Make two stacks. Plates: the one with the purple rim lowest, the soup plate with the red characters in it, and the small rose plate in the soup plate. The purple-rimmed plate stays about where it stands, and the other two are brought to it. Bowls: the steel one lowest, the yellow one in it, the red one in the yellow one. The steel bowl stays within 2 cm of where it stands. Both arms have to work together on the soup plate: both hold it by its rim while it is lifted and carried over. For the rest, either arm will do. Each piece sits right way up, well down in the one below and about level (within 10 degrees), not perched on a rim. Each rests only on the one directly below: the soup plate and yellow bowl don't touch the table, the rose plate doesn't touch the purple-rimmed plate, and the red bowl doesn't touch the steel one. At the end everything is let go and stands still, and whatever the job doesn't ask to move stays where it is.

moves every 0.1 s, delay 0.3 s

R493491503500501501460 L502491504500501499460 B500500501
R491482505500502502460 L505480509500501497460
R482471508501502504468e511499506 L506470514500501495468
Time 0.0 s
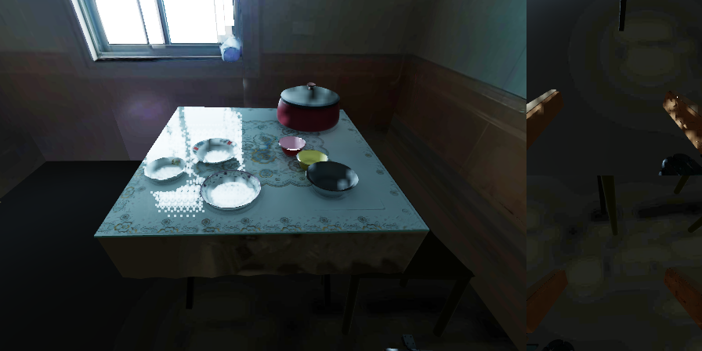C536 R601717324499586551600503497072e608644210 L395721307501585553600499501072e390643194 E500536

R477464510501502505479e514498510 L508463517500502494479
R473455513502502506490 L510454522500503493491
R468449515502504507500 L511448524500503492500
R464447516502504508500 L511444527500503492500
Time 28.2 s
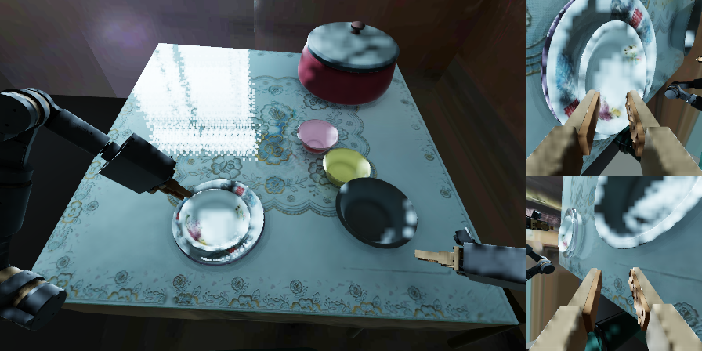C554 R576612285427558537564576509020e610637223 L464614316568572488570431481018e393612271 E498554

L558503516508489504500
L559503517508489504500
L559504517508489504500
L559503517508488504500e549492496
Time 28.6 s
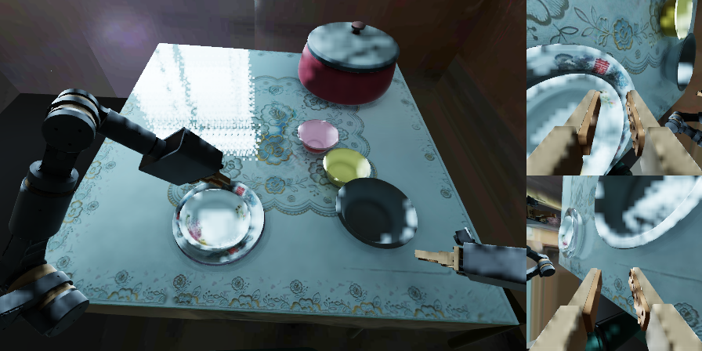C554 R576612285427558537564576509020e610637223 L483613324565576506575436484018e404611273 E498554

L559503517508488504500e552489494
L559503515507489504500
L557503515507489504500
L548502514507491504500
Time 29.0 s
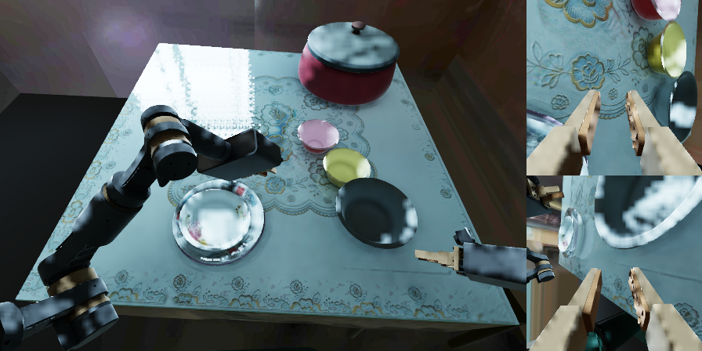C554 R576612285427558537564576509020e610637223 L511615334555577531582444493018e426608272 E498554

L541501511506492503500e544483486
L530501508504494502500e537488483
L522502502501497501500
L510501502
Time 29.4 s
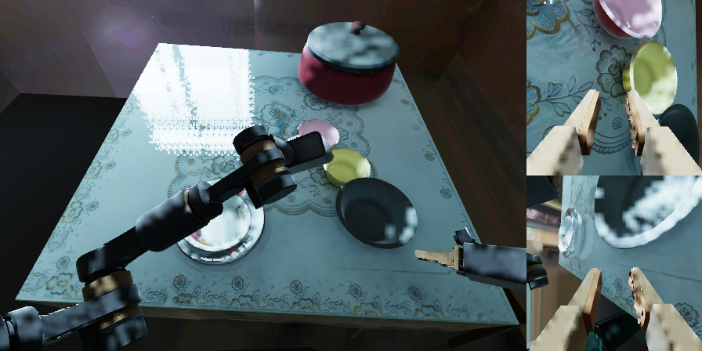C554 R576612285427558537564576509020e610637223 L532616340546576546586449500018e443601271 E498554

L502500500
hold
hold
L501505503500500500513
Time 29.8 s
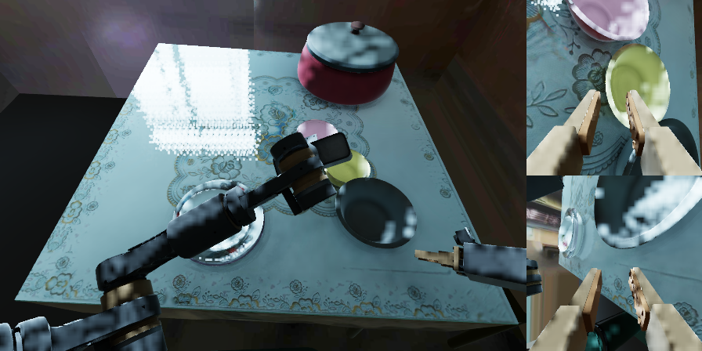C554 R576612285427558537564576509020e610637223 L541617343541575552587451504018e454596267 E498554

L502510505500500500513
L503515506500500500506
L505518508e507502492
L505517509e509499492
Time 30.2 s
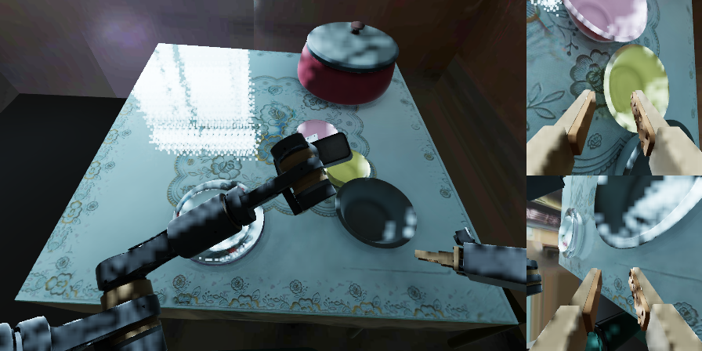C554 R576612285427558537564576509020e610637223 L541617343541575552587450503025e454596267 E498554

L507515506
L505510506
L503506505
L502503503
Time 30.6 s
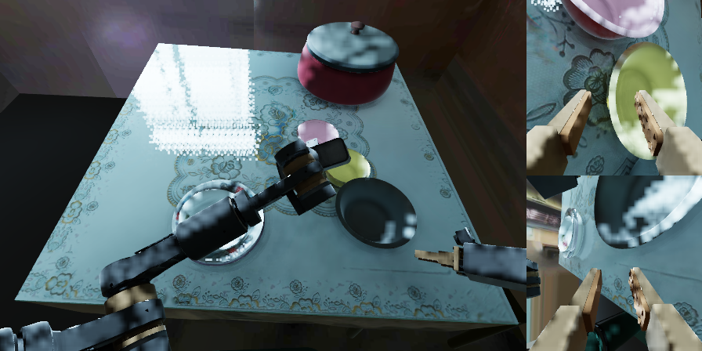C554 R576612285427558537564576509020e610637223 L543624347541575552587450503031e456596265 E498554

hold
hold
hold
hold
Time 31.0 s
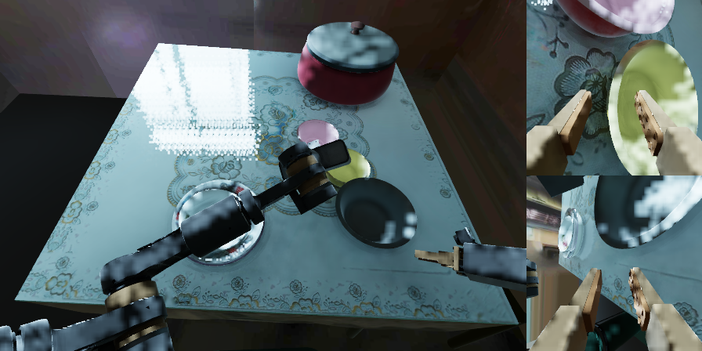C554 R576612285427558537564576509020e610637223 L545627349541575552587451503031e456594265 E498554

L499501500500500500470
L500500500500500500470
L500500499500500500480
L500500500500500500491
L501500500500500500492
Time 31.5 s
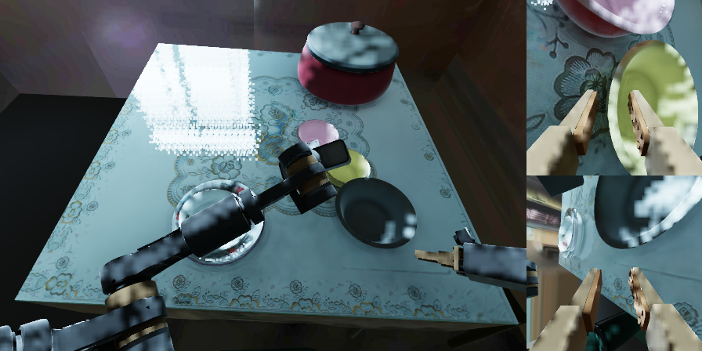C554 R576612285427558537564576509020e610637223 L545627349541575552587451503015e457594266 E498554

L500500500500500500492
L507499505
L514499510500502500492
L517495512500503500492
L518492514500503500492
L511483508500504500492
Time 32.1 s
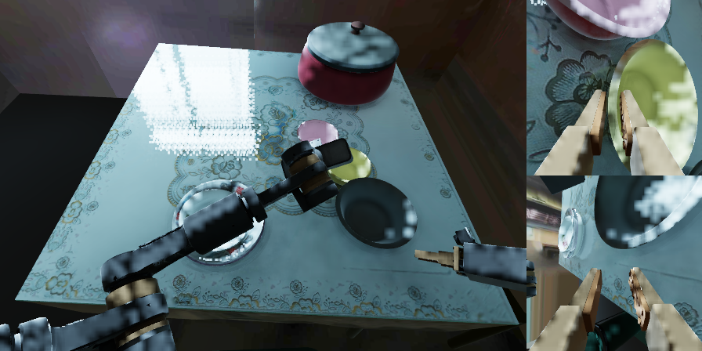C554 R576612285427558537564576509020e610637223 L547627350542575552587450503009e458591266 E498554

L503473502501504500492
L501468497501504500492
L502466492500504500492
L503475481500504500492
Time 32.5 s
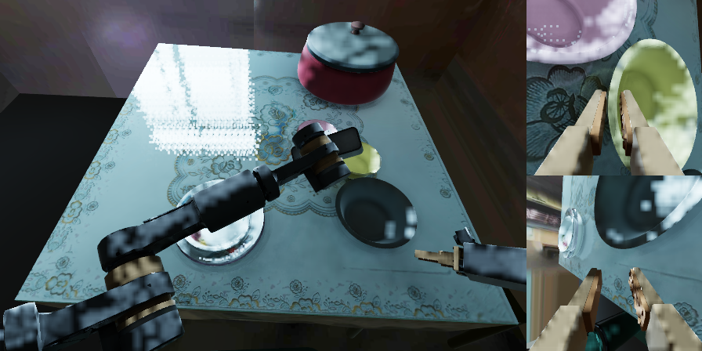C554 R576612285427558537564576509020e610637223 L553623354544575549587450498009e461580270 E498554

L503485470500505500492
L503495458500507499492
L503502449500507499492
L504505450499506500492
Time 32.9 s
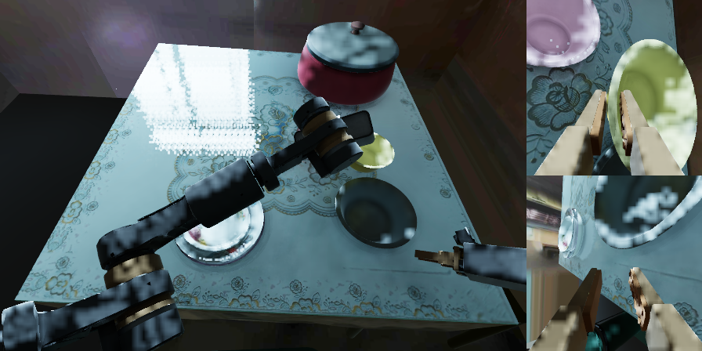C554 R576612285427558537564576509020e610637223 L553610348547575547587451492009e461581269 E498554

L504506454499506500492
L503515466500506500492e501524478
L502524477500505500492e500523477
L502524486499503499492
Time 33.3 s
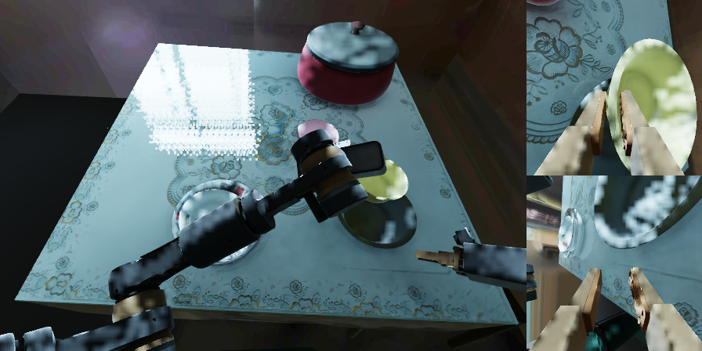C554 R576612285427558537564576509020e610637223 L555610330551575542586450485009e460593263 E498554

L501521493499503500492
L500512497
L500503500e503502495
Le503501495
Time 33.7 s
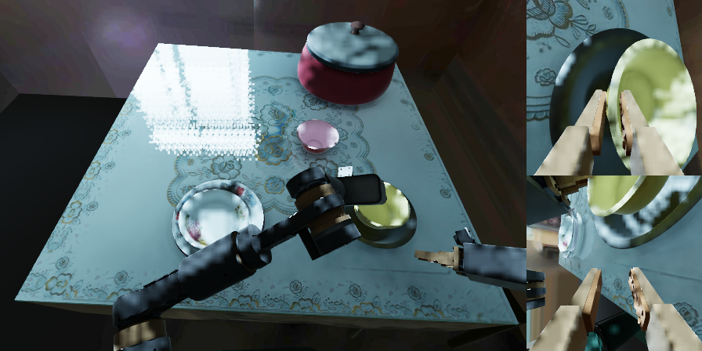C554 R576612285427558537564576509020e610637223 L556618319554575538584450478009e460602255 E498554

hold
hold
hold
L500506499
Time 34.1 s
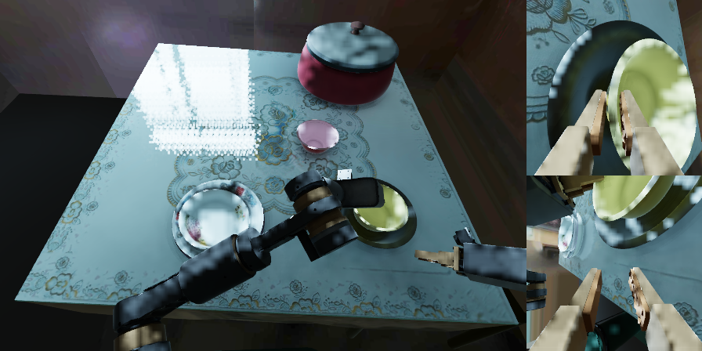C554 R576612285427558537564576509020e610637223 L556620319555575537584450477009e460603254 E498554

L500512498501500499492
L500512498
L500511499501500499492e503508485
L500505499e505505487
L500503497
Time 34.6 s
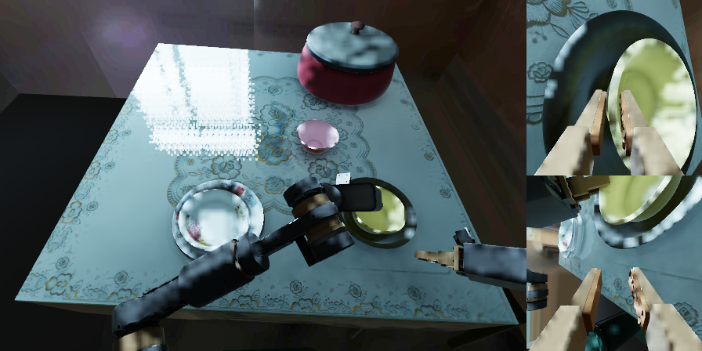C554 R576612285427558537564576509020e610637223 L556623318555575538584450477009e459604253 E498554

hold
hold
hold
L500499500500500500514
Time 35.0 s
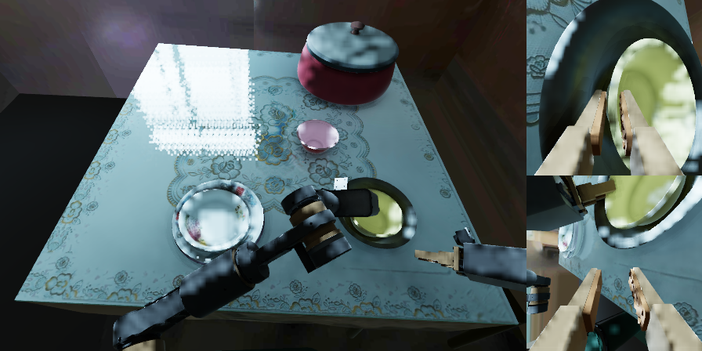C554 R576612285427558537564576509020e610637223 L556626318555574538583450476009e460607249 E498554

L500500500500500500507
hold
Le506499493
L497494498e507499491
L495489495
L491484494
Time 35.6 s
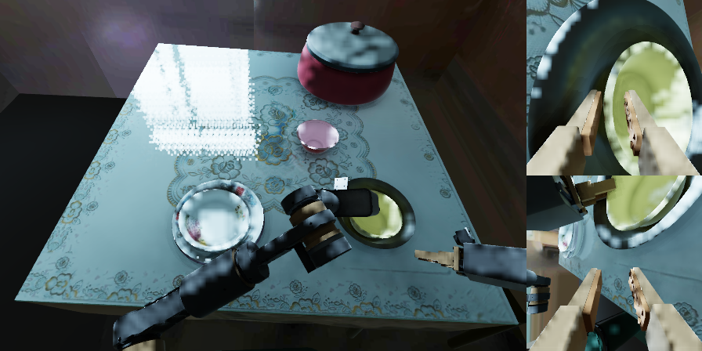C554 R576612285427558537564576509020e610637223 L556625318556574539583450476016e460607249 E498554

L488480492
L489485501
L490492511500499500500
L487496523500497499500e501496504
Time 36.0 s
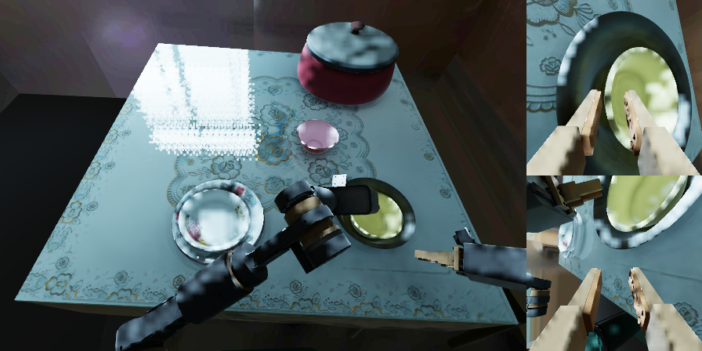C554 R576612285427558537564576509020e610637223 L553621316556574538583449477016e461607247 E498554

L485497531500496499500e499495508
L481497540500495499500
L478496548500495499500
L475496552500495499500
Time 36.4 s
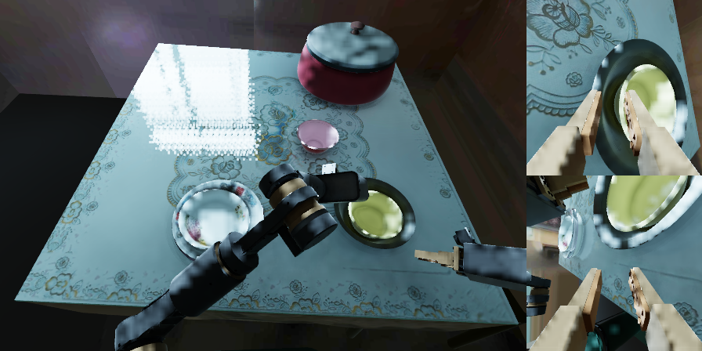C554 R576612285427558537564576509020e610637223 L547617322555573540583449479016e461606249 E498554

L474495554500494498500
L475495552500494499500
L476495551501495499500e484482530
L479495543500495499500e485484526
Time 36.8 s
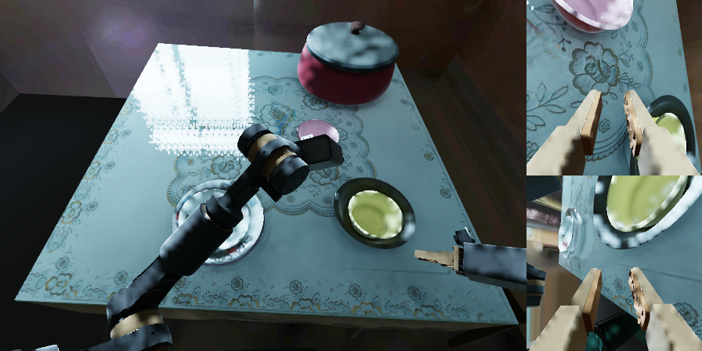C554 R576612285427558537564576509020e610637223 L537615343554572544583447486016e457601258 E498554

L481496536500496500500
L487496526501497499500
L490498519
L495500509
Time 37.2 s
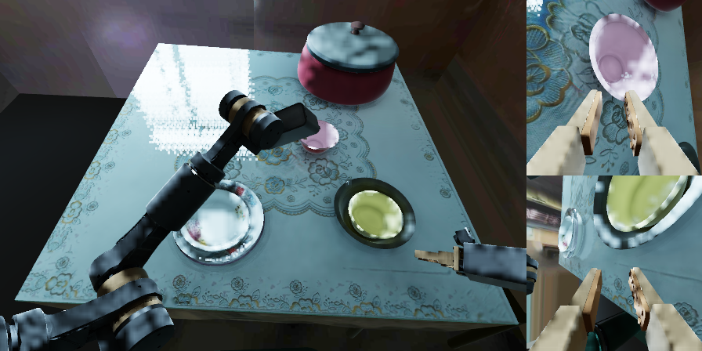C554 R576612285427558537564576509020e610637223 L528614363551572547583445492016e452594269 E498554

L498499502
hold
hold
L502505502500500500515
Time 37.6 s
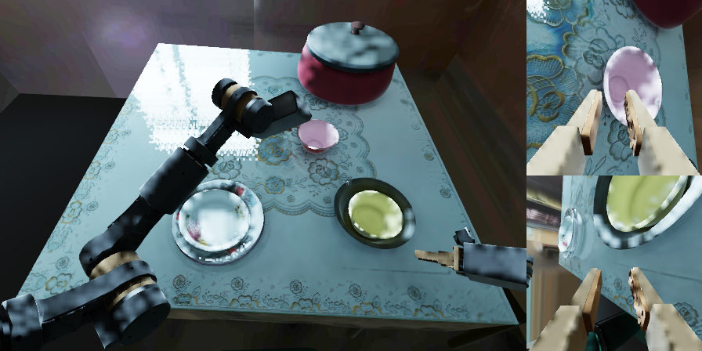C554 R576612285427558537564576509020e610637223 L524613369551571549583445494016e450591273 E498554

L503510505499500500515
L504514507499500500507
L506516509
L507515509
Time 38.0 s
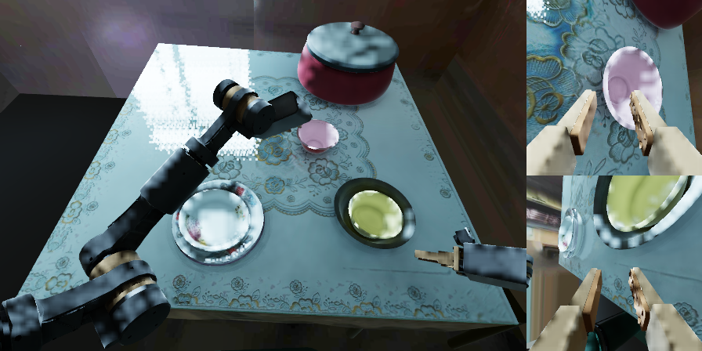C554 R576612285427558537564576509020e610637223 L525615370551571549583445494027e450590273 E498554

L508512508
L506508506
L504506505
L502503503
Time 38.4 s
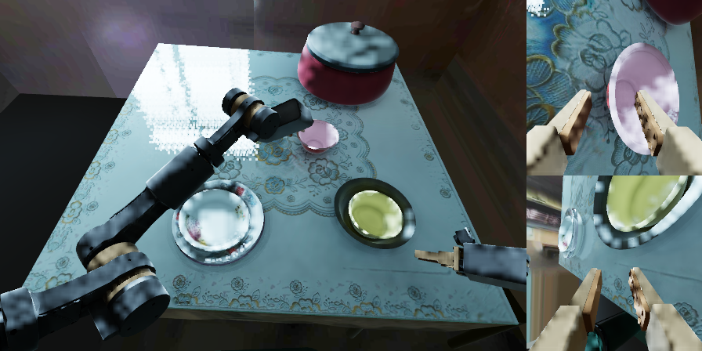C554 R576612285427558537564576509020e610637223 L527621373551571548583445494030e450588274 E498554

L501500500
hold
hold
hold
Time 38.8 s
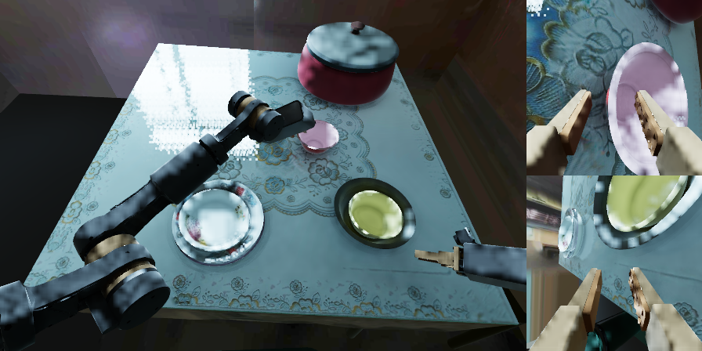C554 R576612285427558537564576509020e610637223 L529624375551571548583445494030e450584276 E498554

hold
L500500500500500500470
L500500500500500500470
L500500500500500500480
L500500500500500500491
hold
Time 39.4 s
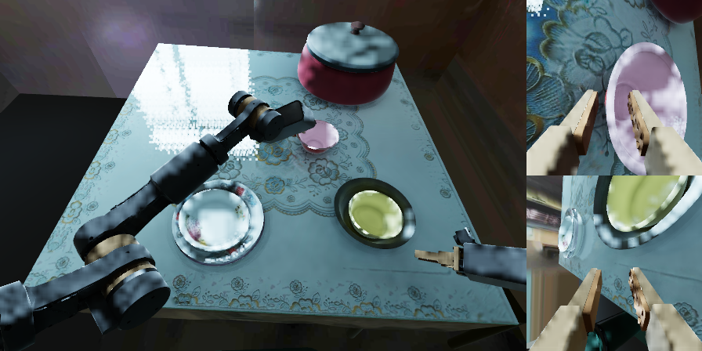C554 R576612285427558537564576509020e610637223 L530624375551571548583445494015e450584276 E498554

hold
L502494496500502500500
L505487493500504500500
L508478487500508500500
